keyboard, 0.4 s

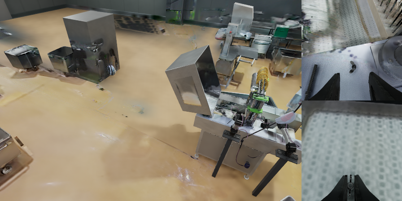R 1688 1892 1782, 30 66 69, 92 -2 -38, 8. L 1204 1686 1695, 46 69 56, 77 0 -63, 32. Camera 1912, 0 62 78, 100 0 0

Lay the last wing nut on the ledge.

R> r2 w1 x5 L> x1
